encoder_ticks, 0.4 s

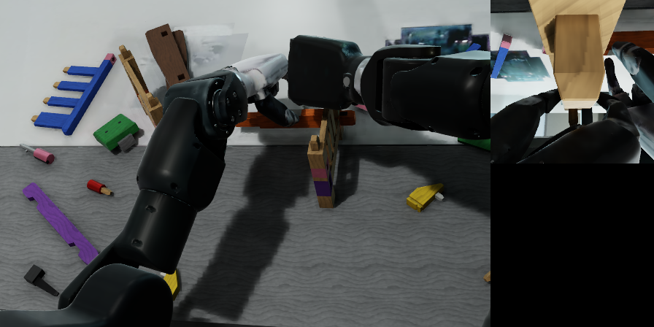R joints -77 -36 96 18 -59 0 -8, 571 -70 93, 71 -2 -71, 2 100 0, 18, tips 3 92 172, 5 134 184, -7 91 119, -28 92 121, -46 95 119. L joints -51 -14 6 31 91 14 -40, 571 -23 50, 4 -45 -89, 100 -2 6, 22, tips 14 105 163, 16 152 170, 22 103 108, 41 105 108, 58 110 105. Camera -27 -184 720, 58 25 -77, 16 -97 -19
1167,1640,3146,2256,1375,2048,1962,18,3,92,172,5,134,184,-7,91,119,-28,92,121,-46,95,119,1466,1890,2117,2399,3082,2210,1591,22,14,105,163,16,152,170,22,103,108,41,105,108,58,110,105

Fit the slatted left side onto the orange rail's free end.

1167,1640,3146,2256,1375,2048,1961,0,3,91,172,5,133,184,-7,91,119,-28,92,121,-46,95,119,1466,1891,2117,2394,3084,2212,1589,29,14,105,163,16,153,170,22,103,108,41,105,108,58,110,105
